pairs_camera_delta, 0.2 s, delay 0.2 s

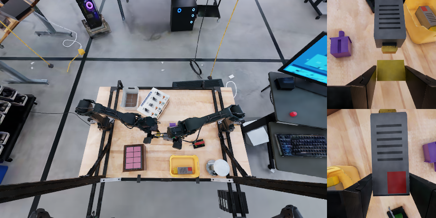R 84 197 912, -25 46 85, 22 -83 51, 44. L -41 179 935, 64 51 57, -21 83 -51, 35. Camera 1054, 0 -40 -91

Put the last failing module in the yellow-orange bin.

R: position x=+0 y=+0 z=+0 grip=-15 | L: position x=+10 y=+1 z=-3 rotation rx=-0.6 ry=-0.3 rz=+0.7 grip=-14
